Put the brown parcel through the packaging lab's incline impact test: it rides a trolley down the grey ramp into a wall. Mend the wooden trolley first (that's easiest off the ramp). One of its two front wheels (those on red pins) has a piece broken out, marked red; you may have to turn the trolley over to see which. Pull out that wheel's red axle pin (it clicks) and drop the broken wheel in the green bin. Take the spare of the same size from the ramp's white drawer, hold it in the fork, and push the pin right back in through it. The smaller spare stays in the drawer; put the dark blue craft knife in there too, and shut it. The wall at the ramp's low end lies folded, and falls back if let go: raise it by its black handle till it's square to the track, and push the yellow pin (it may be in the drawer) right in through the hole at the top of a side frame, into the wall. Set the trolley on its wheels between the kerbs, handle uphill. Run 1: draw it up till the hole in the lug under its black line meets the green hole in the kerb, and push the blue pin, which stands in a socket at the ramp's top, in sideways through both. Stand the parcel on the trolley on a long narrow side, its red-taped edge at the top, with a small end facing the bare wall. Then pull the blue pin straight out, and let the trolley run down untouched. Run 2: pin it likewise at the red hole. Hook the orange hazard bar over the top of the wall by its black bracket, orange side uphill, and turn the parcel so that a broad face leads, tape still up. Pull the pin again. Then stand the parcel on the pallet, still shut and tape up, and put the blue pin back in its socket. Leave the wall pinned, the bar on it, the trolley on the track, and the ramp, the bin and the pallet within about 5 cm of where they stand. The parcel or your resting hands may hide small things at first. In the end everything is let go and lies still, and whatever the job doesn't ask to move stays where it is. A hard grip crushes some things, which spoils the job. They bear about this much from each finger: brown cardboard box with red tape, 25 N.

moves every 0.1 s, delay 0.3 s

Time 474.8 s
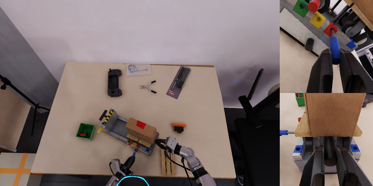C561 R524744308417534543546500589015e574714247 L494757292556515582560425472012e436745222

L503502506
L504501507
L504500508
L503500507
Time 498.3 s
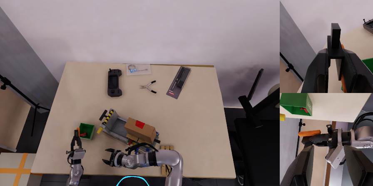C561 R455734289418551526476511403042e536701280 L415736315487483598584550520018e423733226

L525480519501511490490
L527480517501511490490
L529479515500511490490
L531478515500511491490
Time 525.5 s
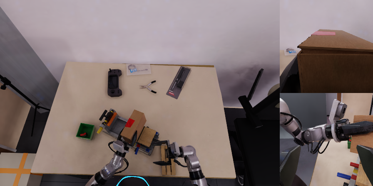C561 R516722288401490494493506600078e569730246 L491719320537475589589483458057e441747250

L501509500498500499500
L502509500498501499500
L501509500
L502509500
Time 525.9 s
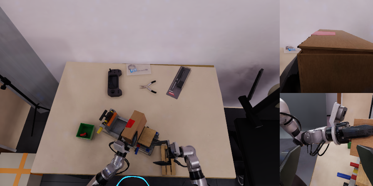C561 R516722288401490494493506600078e569730246 L491722320536476590589481459057e442748249

L502509500
L502509499
L501507499
L501504499
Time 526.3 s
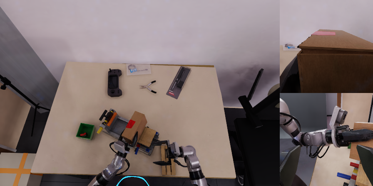C561 R516722288401490494493506600078e569730246 L491724320537477590589480458057e443749248

L501504500
L501504500
L501504500
L501504500
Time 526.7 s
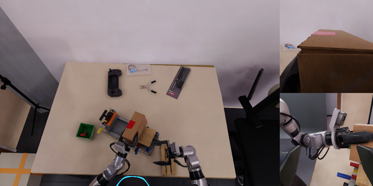C561 R516722288401490494493506600078e569730246 L492725320537476590589480458057e443749247

L501504500
L501504500
L501504500
L500503500
L500503500
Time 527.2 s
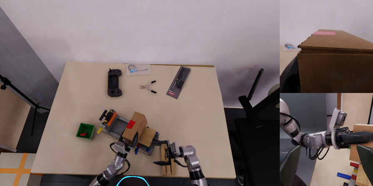C561 R516722288401490494493506600078e569730246 L492725320537476590589480458057e443749247

L500500500500500500500
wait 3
L500500500500500500523
L500500500500500500523
L499496500501500499516
L499494500
L499494500
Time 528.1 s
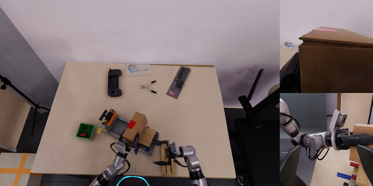C561 R516722288401490494493506600078e569730246 L492727320537478590589480458069e443749247

L499495500
L499496500
L494502487
L489507473
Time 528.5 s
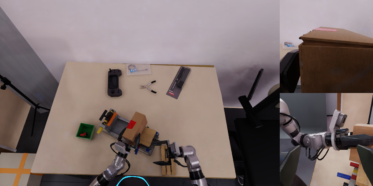C561 R516722288401490494493506600078e569730246 L492726319537477590589480458078e443749246

L490506475
L493504473
L493507470500501499500
L494515468495502497494
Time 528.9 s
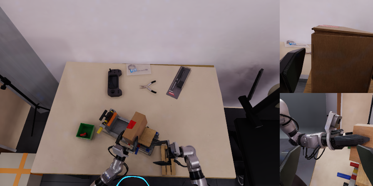C561 R516722288401490494493506600078e569730246 L489728315536478590589479459078e441749241

L499515472492503494494
L505519479487504492488
L508523483483505490488
L510526486481505489488
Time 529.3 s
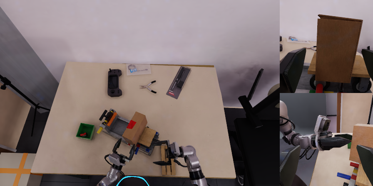C561 R516722288401490494493506600078e569730246 L485732305536480591588476460075e437748231

L510529486480505488488
L511529485480505487488
L511529485480506487488
L511527485481505487488
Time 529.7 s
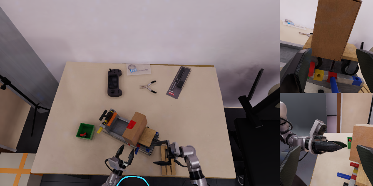C561 R516722288401490494493506600078e569730246 L487738300539491592583460461059e437747225

L510525487483505489488
L509522488486504491488
L506515491491503494489
L506514491492502495493
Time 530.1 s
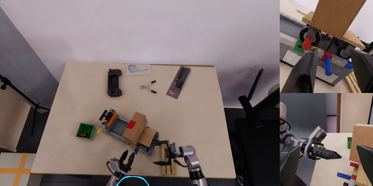C561 R516722288401490494493506600078e569730246 L490747296543504590574441468042e438746222

L505512492492502495500
L506514492492502495500
L505513492492502495500
L505514491492502495500
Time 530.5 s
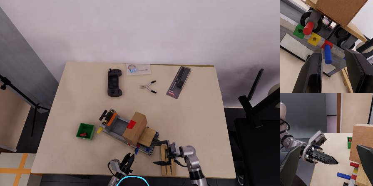C561 R516722288401490494493506600078e569730246 L491751294545510589569433472029e438746220

L505513491492502495500
L505511492494502496500
L504508494496502498500
L504506495497501499500
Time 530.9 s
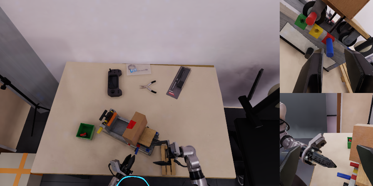C561 R516722288401490494493506600078e569730246 L492753293547513587565428476029e438746220

L503505495497501499500
L503505495497501499500
L503505495497501500500
L503504496
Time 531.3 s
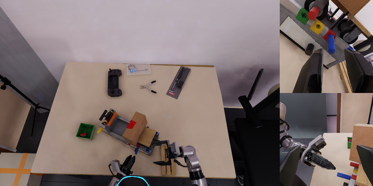C561 R516722288401490494493506600078e569730246 L492755292548514587563426477029e438746219

L502503497
L501501498
hold
hold
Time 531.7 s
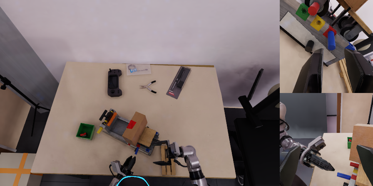C561 R516722288401490494493506600078e569730246 L493756291549516586563425478029e438746219

hold
hold
hold
L506502511
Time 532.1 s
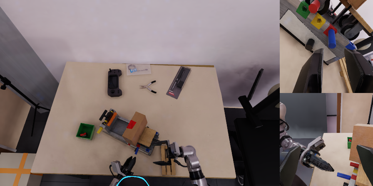C561 R516722288401490494493506600078e569730246 L493756291549516586563425479029e439746219

L512505522501501500500
L513508523
L508509517
L503507511
L502504509
L500502506
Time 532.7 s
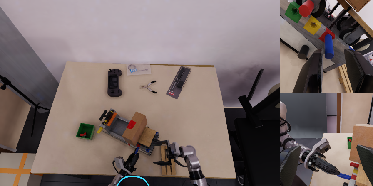C561 R516722288401490494493506600078e569730246 L497756296550515585562426476029e442749224

L500501504
L499500503500499500472
L499500503500499500472
L499500503500499500485
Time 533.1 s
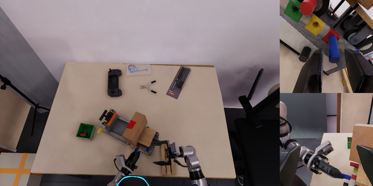C561 R516722288401490494493506600078e569730246 L498758298550516585563426477029e443750226

L499499502501500500490
L499499502501500500490
L499499502501500500490
L496499494
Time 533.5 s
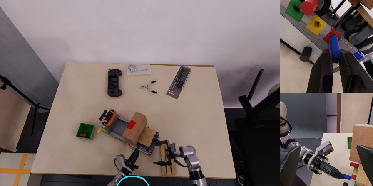C561 R516722288401490494493506600078e569730246 L498758299550516585563426478012e443750226

L493499488
L493498487
L493498488
L494497490
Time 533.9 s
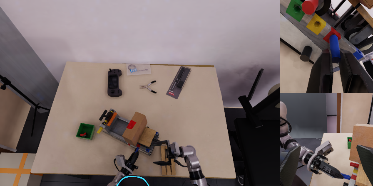C561 R516722288401490494493506600078e569730246 L498758298550516585563425477012e443750225

L494497490
L494497492
L495498492
L497498492
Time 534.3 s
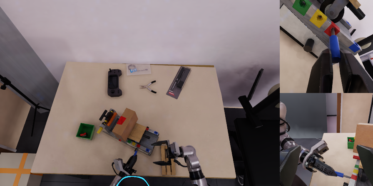C561 R516722288401490494493506600078e569730246 L496758293550516585562425478012e441748221

L497497492
L498497493
L499498496
L500498498
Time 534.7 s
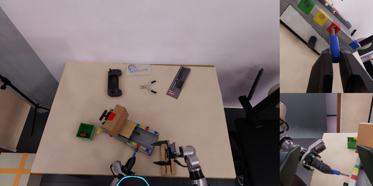C561 R516722288401490494493506600078e569730246 L494758291549516586563425478012e440746219

L500499498
L500499498
L501499498
hold
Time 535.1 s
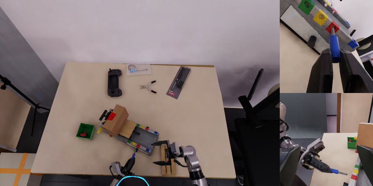C561 R516722288401490494493506600078e569730246 L493758290549516586563425478012e439746218

hold
hold
hold
hold
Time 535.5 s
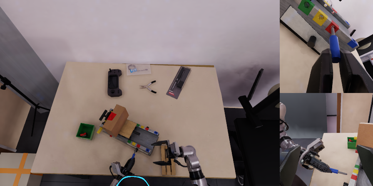C561 R516722288401490494493506600078e569730246 L493758290549515586563426477012e439746217

hold
R511504504499507497500 L501494501506502504490
R522507508498514493500 L502488502513505508490
R530508511498519491500 L503484502518507511490
R531505511499519492500 L503483502519507512490
R531505512499519493500 L503484503519507513490
R532505512499519493500 L502484503519507513490
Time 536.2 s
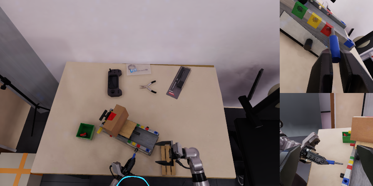C561 R521724290400496504504509600078e571729243 L494755290552510585565431468012e438745218

R521502509500513495500 L502484504519506512490
R511499505501506498500 L502484504519506512490
R503498502 L502483504520506512490
R502499501 L501484504520506513490
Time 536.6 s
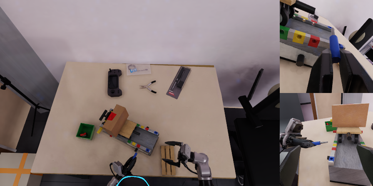C561 R532727293404506526526511596078e574725236 L496749290559499581569450448012e435745222

L501484504520506513490
L501484504519506513490
L501483505519506512490
L501482505520506512490
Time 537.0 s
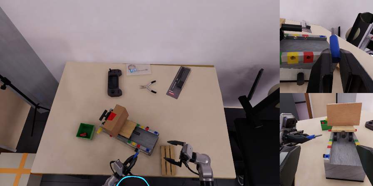C561 R533727293405507529530510595078e574724235 L497743291567489574569473433012e433744226

Re502495498 L501482505520506512490
Re502495498 L500483505520506512490
L500483506520505512490
L499483506520505512490
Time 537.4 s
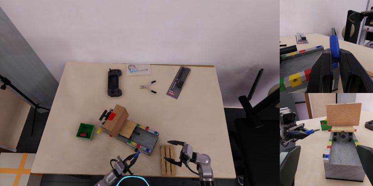C561 R534727294405507529530509595078e574724235 L499737291575483564564499424012e430743231

L499483506520505512490
L499484506520505512490
L500484507520505512490
L499486507520506512490
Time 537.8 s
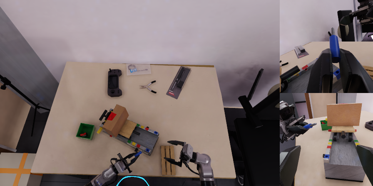C561 R534727293405507529529509595078e575723235 L500731291583480551555526421012e428741237

L499487507519506512490
L498488508519505512490
L498489508519505512490
L497490508520506512490
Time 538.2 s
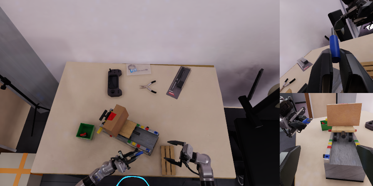C561 R534727293405507529529509595078e575723235 L502727291591481538542550425012e427738243

L497491508520506512490
L497491509520506511490
L497492509519506511490
L496493509519506511490
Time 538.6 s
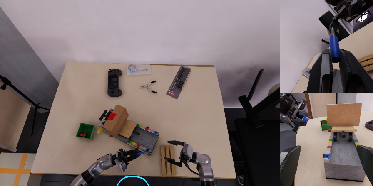C561 R534727293405507529530509595078e575723235 L503724291596488525526571435012e426735249

L496495509519506512490
L496495509519506512490
L497495509519506512490
L497495509518506511490
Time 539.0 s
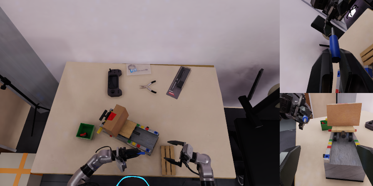C561 R534727293405507529530509595078e575723235 L504724291599497512508587451012e427732255

L497495509518506511490
L497494509518506511490
L497493509519506511490
L498493509519506510490
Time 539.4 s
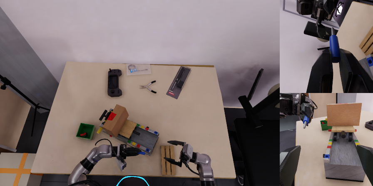C561 R534727293405507529530509595078e575723235 L504724291599511502490595471012e429729261

Re502495498 L498493509518507510490
Re502495498 L498492509518507510490
L498492509518507510490
L498492508518506510490
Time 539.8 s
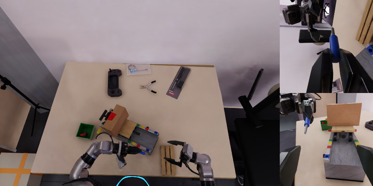C561 R534727293405507529530509595078e575723235 L504725292596526495474596494012e431725266

L499491508518506510490
L499491508519507509490
L500490508519507509490
L499491509518507509490
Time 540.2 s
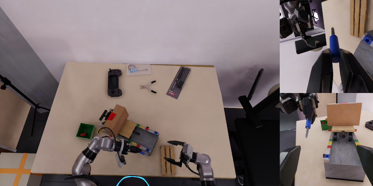C561 R534727293405507529529509595078e575722235 L504726292590542491460590519012e434721271

L500490509518507510490
L500491508518507510490
L501492508516505511490
L502493508515504511490
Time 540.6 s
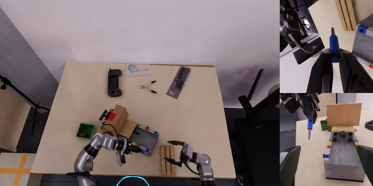C561 R534727293405507529530509595078e575722235 L504727293582556492452577542012e437716275

L505495509512503513490
L506497509510501514490
L507500509507499515490
L508502509505496516490
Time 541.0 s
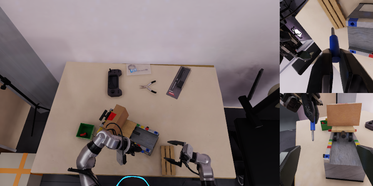C561 R534727293405507529530509595078e575722235 L505728294571570497445558560012e441710278

L511503509503495517490
L512504510502493518490
L511505509500492517490
L509503509500492514490
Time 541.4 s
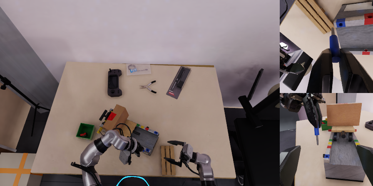C561 R534727293405507529530509595078e575722235 L507732296553584505436537567012e447705281

L508500508500493509490
L507498506500494504490
L506497505500495500490
L506496504501497497490
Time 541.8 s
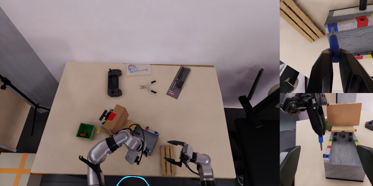C561 R534727293405507529530509595078e575722235 L509737298532594509426519564012e456700283

L507496504501497497490e501494499
L507497504501497497490e501493499
L506495504501497497490
L506493505501498496490
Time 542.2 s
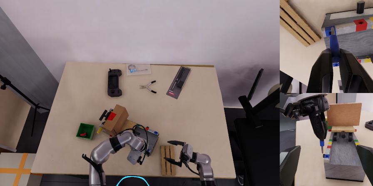C561 R534727293405507529530509595078e575722235 L510740298526596509423515562012e459700283

L506489505502498496490
L505489505501498496490
L505488504501498496490
L505488504501498496490
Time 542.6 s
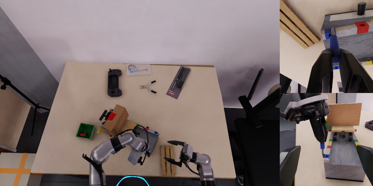C561 R534727293405507529530509595078e575722235 L510742298525596510423514562012e459700283

L505489503501498496490
L504492501500499497490
L503495501
L502498500
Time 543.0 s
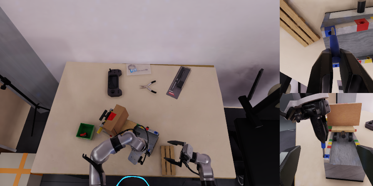C561 R534727293405507529530509595078e575722235 L511741299526596511423514562012e459699283

hold
hold
hold
L500500502501500498490
